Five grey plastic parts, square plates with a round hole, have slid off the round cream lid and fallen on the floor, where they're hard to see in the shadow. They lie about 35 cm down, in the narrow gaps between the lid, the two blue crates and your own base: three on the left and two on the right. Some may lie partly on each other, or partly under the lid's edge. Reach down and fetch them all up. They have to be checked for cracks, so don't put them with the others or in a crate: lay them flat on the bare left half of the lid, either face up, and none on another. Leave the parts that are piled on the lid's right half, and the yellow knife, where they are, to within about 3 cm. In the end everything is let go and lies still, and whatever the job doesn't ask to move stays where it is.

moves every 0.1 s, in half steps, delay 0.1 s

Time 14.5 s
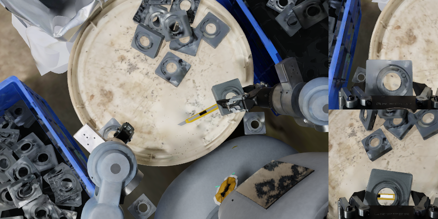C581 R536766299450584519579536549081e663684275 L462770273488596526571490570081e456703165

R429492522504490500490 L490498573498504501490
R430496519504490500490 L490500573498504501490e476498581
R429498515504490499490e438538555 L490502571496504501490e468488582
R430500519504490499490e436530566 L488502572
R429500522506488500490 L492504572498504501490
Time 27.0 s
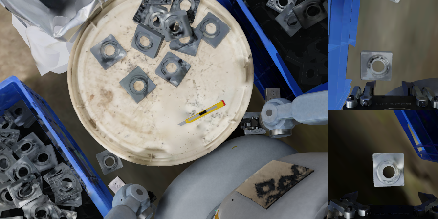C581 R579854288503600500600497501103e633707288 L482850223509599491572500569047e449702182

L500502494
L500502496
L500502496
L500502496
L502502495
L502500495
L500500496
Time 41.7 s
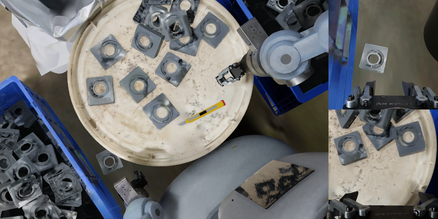C581 R541763317482597517580504560103e630649332 L467841247479591535582498557048e451702174

R514494509e532500483 L485540506499506503500
R518496508501500502500 L483540507499506503500
R508498503 L488524503
R507498501 L485520500498504501500
R509498501 L491520504498506501500
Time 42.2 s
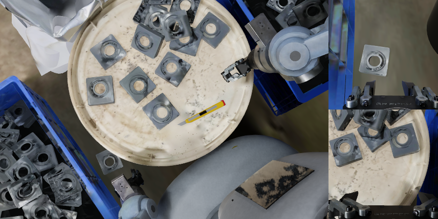C581 R544762319481596518580504560103e636648329 L464848249480591535585498553048e454705178

R510498503501500502500 L489518504
R507498501 L493516503501502502500
R507498501 L493514503500504500500
R505498502 L494514500
R505498502 L490512502
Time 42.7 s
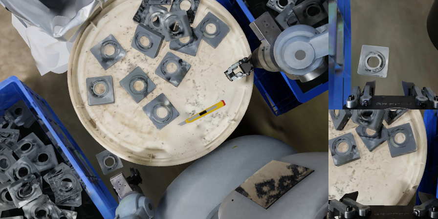C581 R546762320480596519580505560103e638647327 L462853250481591536587499550048e456707180

R505498502501500502500 L494512502499502503500
R504498500 L494508502
L498504501
hold
hold
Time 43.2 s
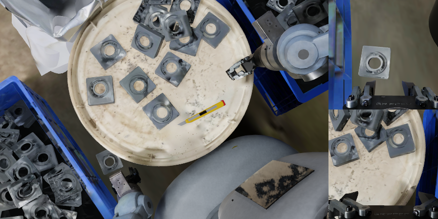C581 R547761321480596519580505560103e640647327 L461855251480591535587500549048e457708182

hold
L492518507503498501500
L483534517504496500500
L475548523503496503500
L466552522502494506500
L475532512
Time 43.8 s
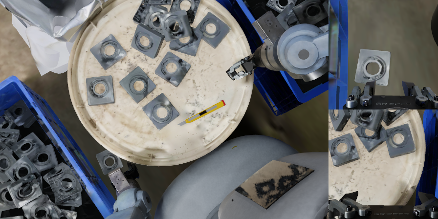C581 R547761321479596519580505560103e640647326 L459862256479590538587499550048e462712188

L477528507496500500500
L477532513492504497500
L474528521493502499500
L477516513
L484516502
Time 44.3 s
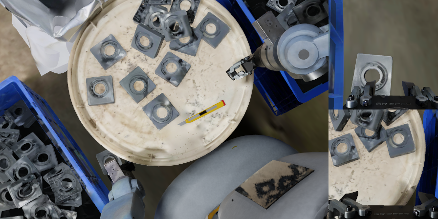C581 R547761321479596519580505560103e640647326 L456869261481592535587499549048e471717199

L490518502
L493518503
L491514499
L489508494
L491508495
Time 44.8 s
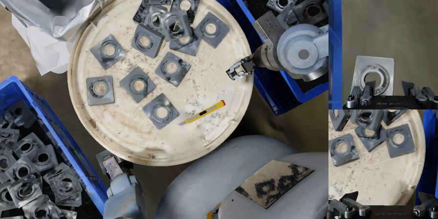C581 R547761321479596519580505560103e640647326 L454873262481592534587500549048e478719206

L496510500
L497508499
L493504494
L494504491498500501460
L498502494498500501460
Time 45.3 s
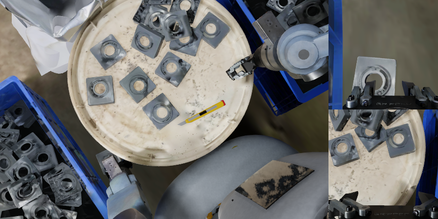C581 R547761321479596519580505560103e640647326 L453874262481592534587500549042e483720209

L503498497500500500464
L503494497500500500479
L500496496500500500479
L506498500500500500479
hold
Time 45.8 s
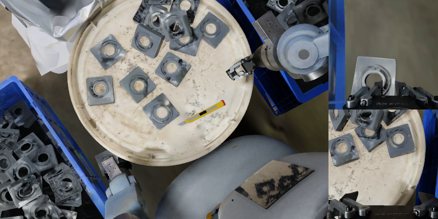C581 R547761321479596519580505560103e640647326 L453874262480592534587500549022e480719207

hold
L495502493
L495502493
L496500495
hold
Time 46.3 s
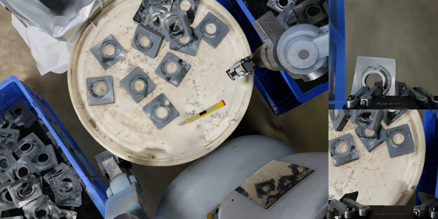C581 R547761321479596519580505560103e640647326 L453874262480592534587501549022e480719207

hold
hold
hold
hold
hold
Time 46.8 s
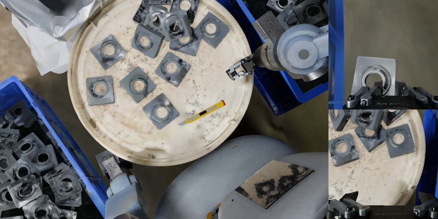C581 R547761321479596519580505560103e640647326 L453873262480592534587500549022e479719206

hold
L508488493502500499490
L515472488504498499490
L526464490507498497490
L540460499510498494490
L549454500514498492490
L545448495517496493490
